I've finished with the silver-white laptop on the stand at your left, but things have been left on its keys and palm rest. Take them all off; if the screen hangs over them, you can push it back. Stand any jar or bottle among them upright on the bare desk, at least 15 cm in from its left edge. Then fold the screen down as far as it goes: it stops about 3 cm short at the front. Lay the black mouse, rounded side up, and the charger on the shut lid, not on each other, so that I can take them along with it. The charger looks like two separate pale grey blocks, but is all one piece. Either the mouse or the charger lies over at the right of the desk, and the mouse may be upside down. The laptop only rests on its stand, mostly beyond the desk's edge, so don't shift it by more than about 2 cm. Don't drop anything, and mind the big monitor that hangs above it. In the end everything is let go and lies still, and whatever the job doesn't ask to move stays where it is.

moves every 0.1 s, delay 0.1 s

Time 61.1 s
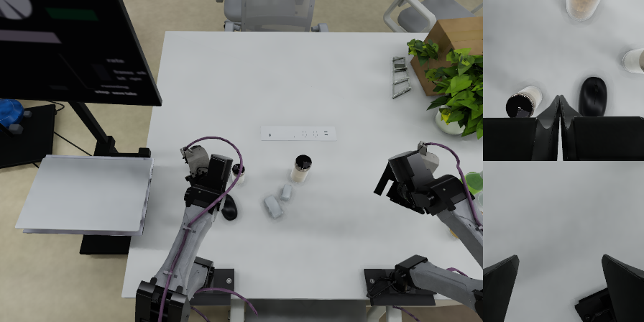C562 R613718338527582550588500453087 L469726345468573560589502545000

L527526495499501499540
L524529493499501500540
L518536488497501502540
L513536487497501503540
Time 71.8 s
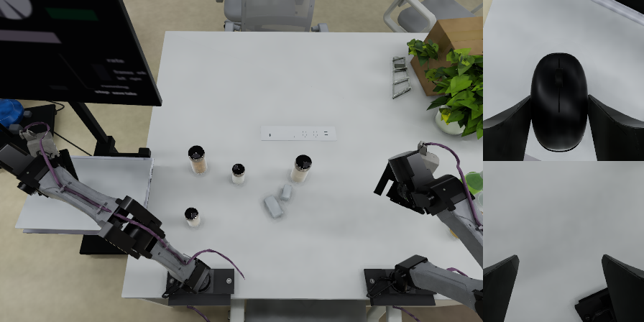C562 R613718338527582550588500453087 L368714345470580552592509539055

L508537503501506492490
L509531503501505493490
L509528503501505493490
L509528502501505493490
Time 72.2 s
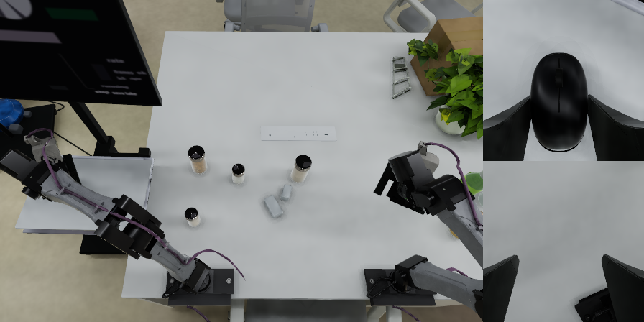C562 R613718338527582550588500453087 L367720345471580552592508538055

L508523502501505493524
L509521502501504493524
L508519502501504494521
L508519502501504493500
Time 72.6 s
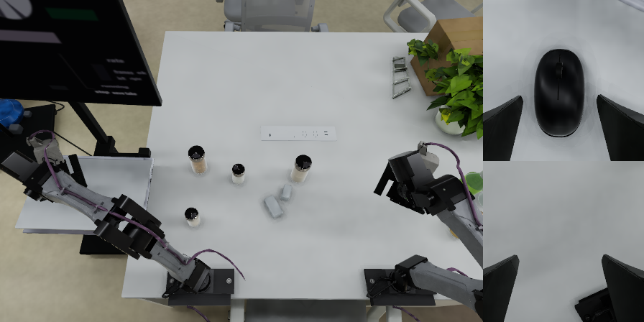C562 R613718338527582550588500453087 L367722345472580552592508537077

L509520502501504493500
L509520502501504493500
L508519501500504494500
L506504499500503496500
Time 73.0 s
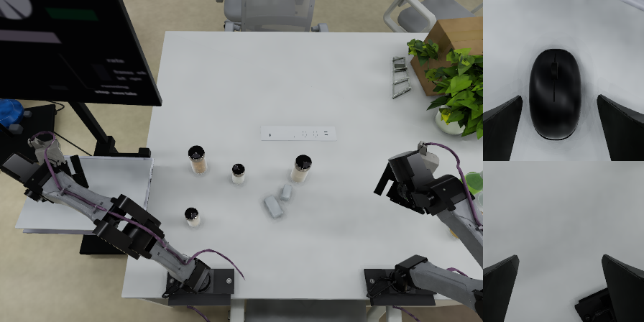C562 R613718338527582550588500453087 L368725345475581553593505536078

L505488496
L504474493
L499462494502500503500
L497459495503500504500
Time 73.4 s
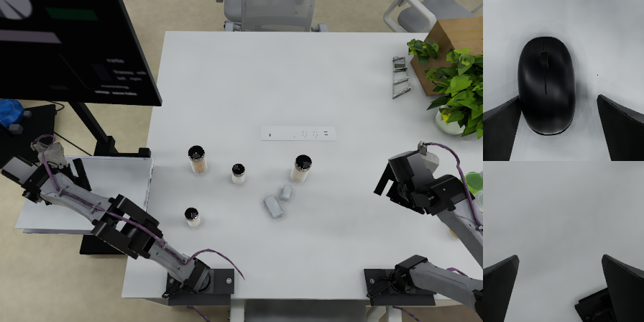C562 R613718338527582550588500453087 L372725343482583552594500534078

L498460496503500505500
L498469499502500505500
L498477500502500505500
L498482501502500504500
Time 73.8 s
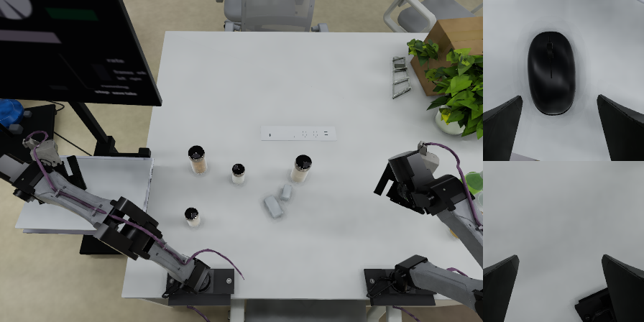C562 R613718338527582550588500453087 L371718341481583553594500534078

L498483501502500504500
L498483501502500504500
L498483500502500504500
L499485500501500503500
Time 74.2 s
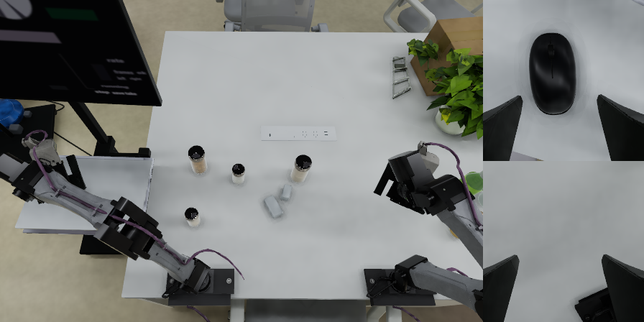C562 R613718338527582550588500453087 L371717341480582553594500534078

L500489500
L500491500
L501495500
L501496500
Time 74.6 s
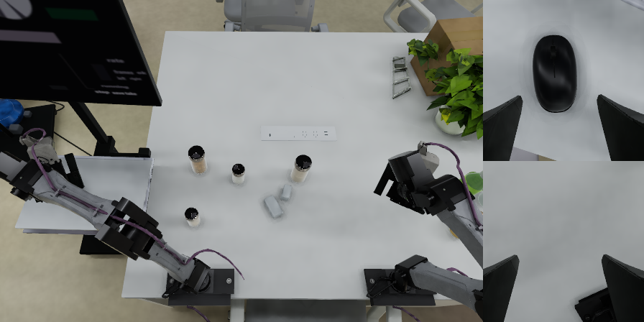C562 R613718338527582550588500453087 L371715342479582554594501534078

L501496500
L500498500
hold
hold
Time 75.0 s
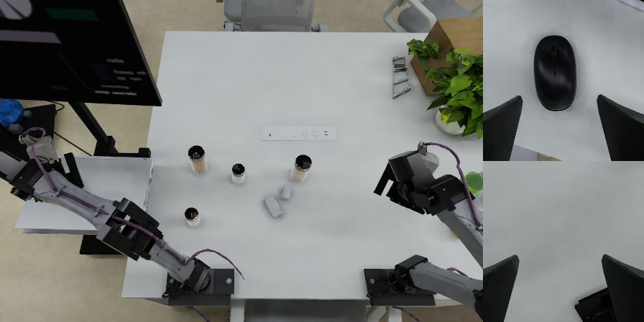C562 R613718338527582550588500453087 L371714342478581554594502534078

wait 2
L515497499
L529494499
L528495497
L532498501
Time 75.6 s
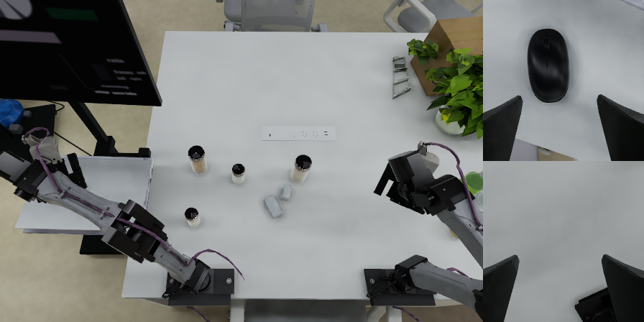C562 R613718338527582550588500453087 L375711340478581554594503534078

L536506500498498497500
L542509499497497495500
L543507499498497496500
L543507499498496497500
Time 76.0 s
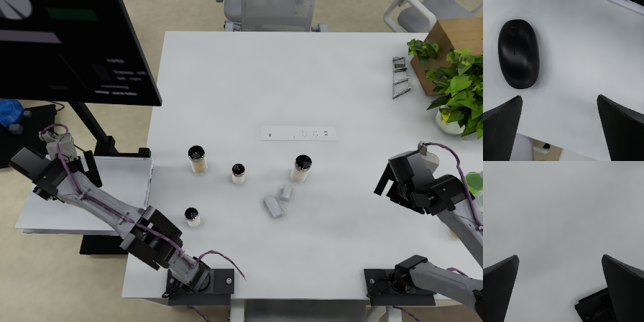C562 R613718338527582550588500453087 L387708340478581555594504533078

L542509498498496497500
L542512498497496496492
L542515497497496496492
L541516498497496496495
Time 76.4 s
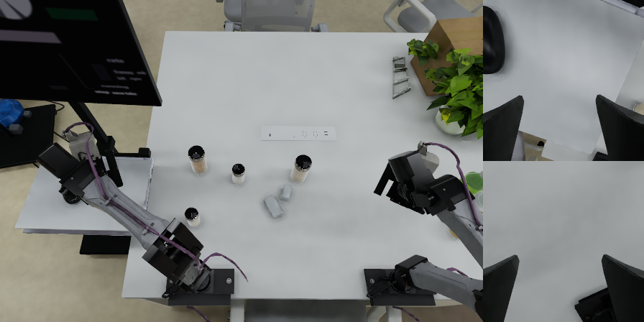C562 R613718338527582550588500453087 L402706340478581555594504533073

L541517498497495496500
L540519497497495496500
L539521497496494496500
L539523497496494496500
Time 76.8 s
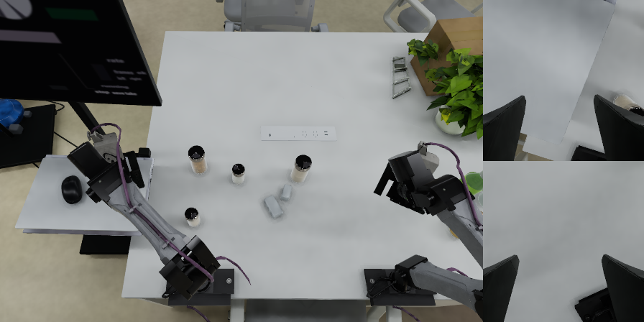C562 R613718338527582550588500453087 L415707340478581554595504532071

L539524497496494497500
L537525496496494497500
L537525495496493497500
L536527496496493497500
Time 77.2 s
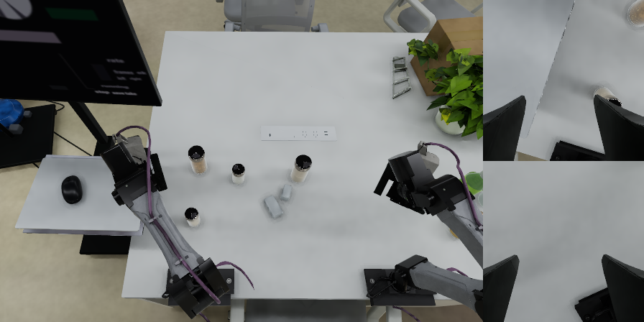C562 R613718338527582550588500453087 L430711340479582554595503532071

L534526496496493497500
L534526496496492498500
L535526496496492498500
L528525496496492499500
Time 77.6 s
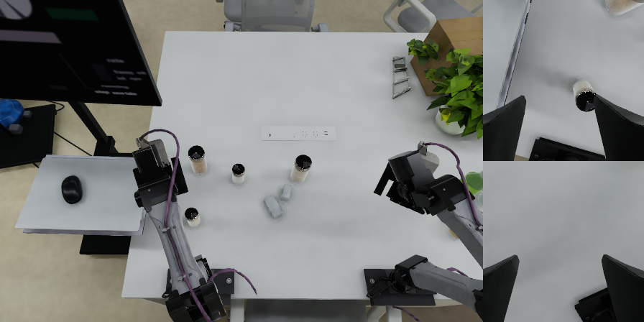C562 R613718338527582550588500453087 L445716340481583553595502531071

L527524496496491499500
L529525496496491499500
L523523496496491500500
L523523496496491500500
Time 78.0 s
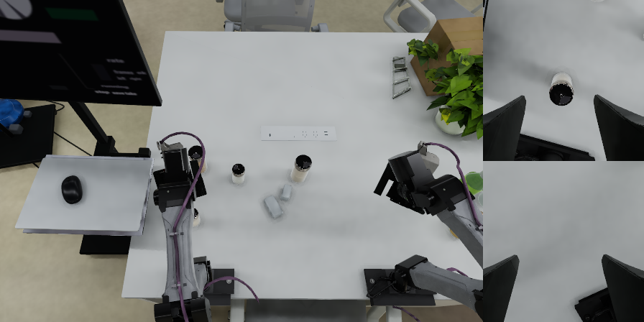C562 R613718338527582550588500453087 L457719339482584552595501531071

L527524496496491501500
L522523496496492501500
L522524495496491501500
L526527495496491501500
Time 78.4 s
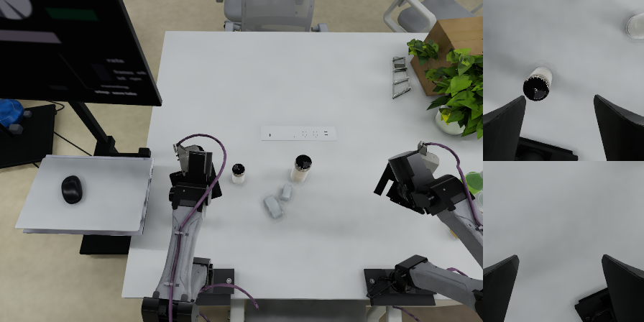C562 R613718338527582550588500453087 L467722339483584552595500532071

L522526495495492502500
L523526495495491502500
L526526496496491503500
L524525495496492503500
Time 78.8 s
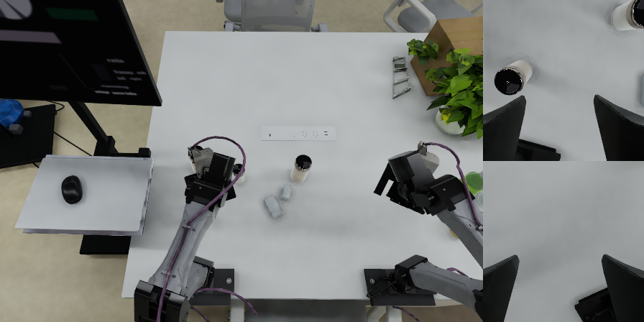C562 R613718338527582550588500453087 L478726339483585551595499532071

L524525496497491503500
L527525496497491503500
L528525497498492503500
L530523498499492503500
